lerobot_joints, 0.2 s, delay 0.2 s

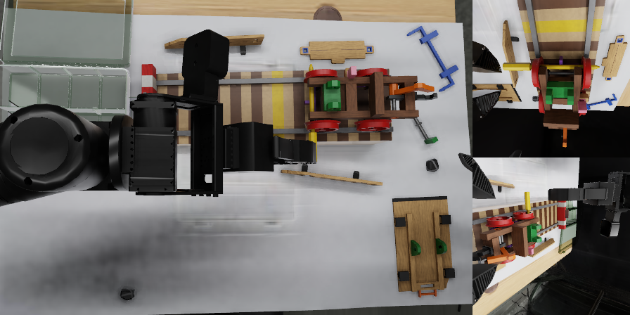R joints -41 -94 74 -92 -58 -36 57, 369 -356 189, 28 85 -44, 96 -23 15, 74. L joints -64 35 -83 -112 152 14 39, 336 -143 146, 0 -78 -62, -1 -62 78, 21. Camera 295 -1 699, 7 -10 -99, -1 -100 9
{"right_j1.pos": -40.8, "right_j2.pos": -94.1, "right_j3.pos": 73.9, "right_j4.pos": -91.6, "right_j5.pos": -57.8, "right_j6.pos": -35.7, "right_j7.pos": 56.9, "right_grip.pos": 78, "left_j1.pos": -63.6, "left_j2.pos": 34.9, "left_j3.pos": -82.8, "left_j4.pos": -112.5, "left_j5.pos": 151.9, "left_j6.pos": 14.5, "left_j7.pos": 39.0, "left_grip.pos": 22}

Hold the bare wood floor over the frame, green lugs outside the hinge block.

{"right_j1.pos": -32.8, "right_j2.pos": -99.0, "right_j3.pos": 85.8, "right_j4.pos": -95.0, "right_j5.pos": -61.4, "right_j6.pos": -50.9, "right_j7.pos": 42.4, "right_grip.pos": 79, "left_j1.pos": -63.6, "left_j2.pos": 34.9, "left_j3.pos": -82.8, "left_j4.pos": -112.5, "left_j5.pos": 151.9, "left_j6.pos": 14.5, "left_j7.pos": 39.0, "left_grip.pos": 23}
